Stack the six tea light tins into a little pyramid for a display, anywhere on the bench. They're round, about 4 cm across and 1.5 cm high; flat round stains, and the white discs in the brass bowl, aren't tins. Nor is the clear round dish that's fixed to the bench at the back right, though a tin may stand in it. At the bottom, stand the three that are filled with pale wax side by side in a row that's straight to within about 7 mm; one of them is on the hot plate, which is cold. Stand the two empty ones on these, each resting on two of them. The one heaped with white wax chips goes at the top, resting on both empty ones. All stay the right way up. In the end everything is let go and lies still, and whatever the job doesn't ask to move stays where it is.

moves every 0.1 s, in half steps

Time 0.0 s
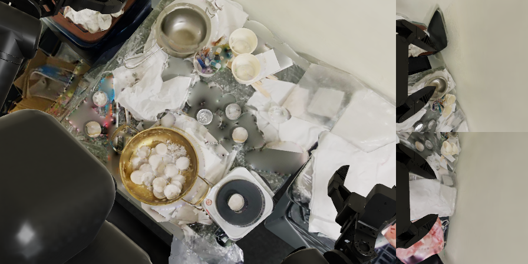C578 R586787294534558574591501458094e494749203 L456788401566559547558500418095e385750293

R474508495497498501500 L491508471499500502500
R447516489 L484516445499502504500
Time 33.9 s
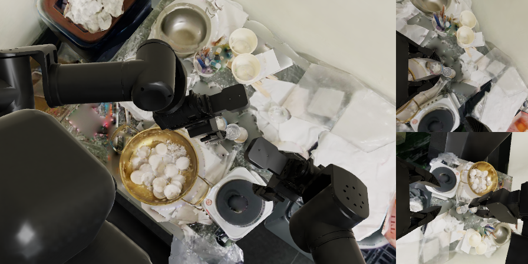C578 R533809295469593517549500587056e555708210 L510823325535593508523500403038e414743322

L512504496
L511506498500502500500
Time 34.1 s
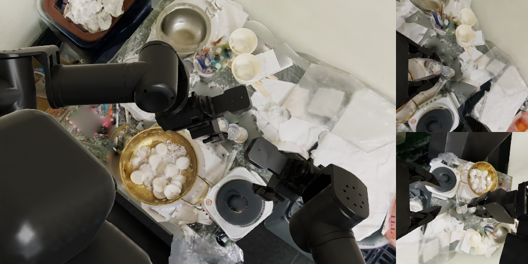C578 R533809295469593517549500587056e555708210 L511824325535593508523500403038e415742322

L509508499e510490514
L504506500e507490515
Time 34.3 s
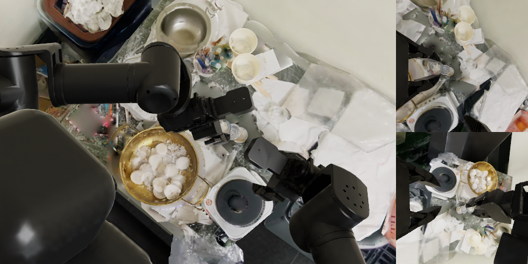C578 R533809295469593517549500587056e555708210 L512824324535593507522499403038e416742323

L500506506
L499502504
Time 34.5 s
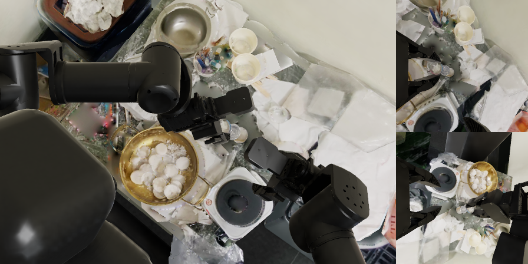C578 R533809295469593517549500587056e555708210 L512825324535593508522500403038e416741324

hold
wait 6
L501514498
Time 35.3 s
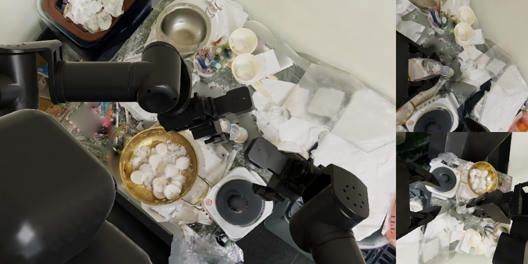C578 R533809295469593517549500587056e555708210 L512825325535593508522500403038e416741324

L503526499
L501526498
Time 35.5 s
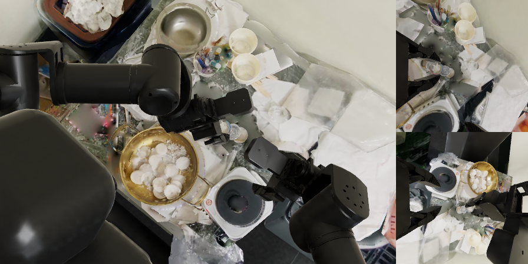C578 R533809295469593517549500587056e555708210 L512828324535593508522500402038e417741324

L503520499
L503514499
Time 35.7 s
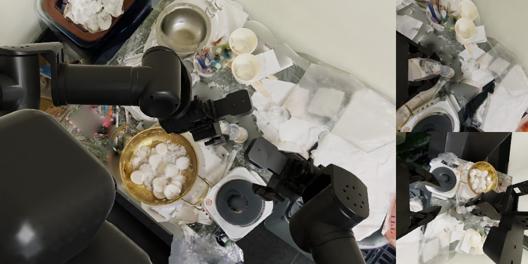C578 R533809295469593517549500587056e555708210 L512830324535593508522500402038e417741324

L503508499
L503502499500502500519e502494511
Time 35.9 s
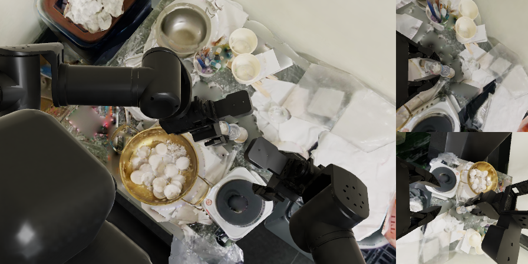C578 R533809295469593517549500587056e555708210 L512830324535593507522500402040e417741324

L503500499500502500519e501492513
L500480506503500499515
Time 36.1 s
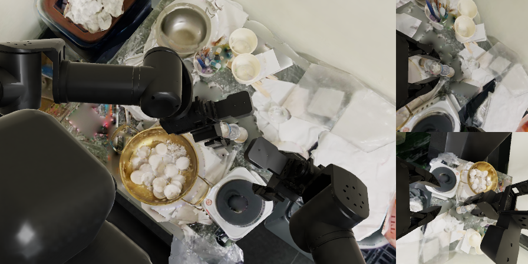C578 R533809295469593517549500587056e555708210 L512830324535593508521500402053e417740325

L499460504500498500506
L496436499
